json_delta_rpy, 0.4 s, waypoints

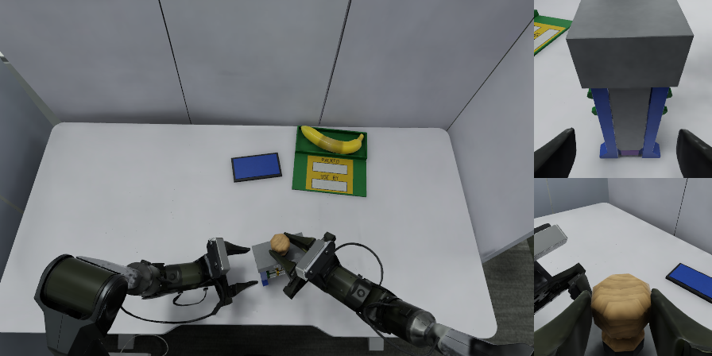R 254 -9 202, 58 76 -29, 80 -60 4, 38. L 238 60 81, 27 -84 -47, -96 -29 -3, 71. Camera 17 27 952, 46 0 -89, 3 -100 2

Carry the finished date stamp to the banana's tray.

{"right": {"position": {"x": 0.1, "y": -0.1, "z": 0.0}, "grip": 0.00}, "left": {"position": {"x": -6.9, "y": 13.2, "z": 6.8}, "rotation": {"roll": 0.9, "pitch": 1.6, "yaw": 0.3}}}
